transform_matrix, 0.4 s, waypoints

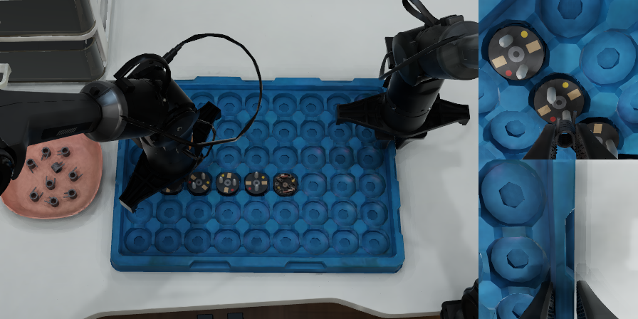R 271 -249 30, 1 0 -100, -9 -100 0, 12. L 229 39 44, 1 -1 -100, 72 -69 1, 10. Camera -160 -11 970, 40 -3 -91, -8 -100 0
right matrix: 0.996 -0.088 0.008 0.271 -0.088 -0.996 0.002 -0.249 0.008 -0.003 -1.000 0.030; gripper: 0.012
left matrix: 0.693 0.721 0.005 0.229 0.721 -0.693 -0.013 0.039 -0.006 0.013 -1.000 0.044; gripper: 0.010

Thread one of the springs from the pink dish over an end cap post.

right matrix: 0.996 -0.090 0.008 0.271 -0.090 -0.996 0.001 -0.249 0.008 -0.002 -1.000 0.030; gripper: 0.000
left matrix: 0.696 0.718 0.012 0.230 0.718 -0.696 -0.015 0.040 -0.003 0.019 -1.000 0.040; gripper: 0.004
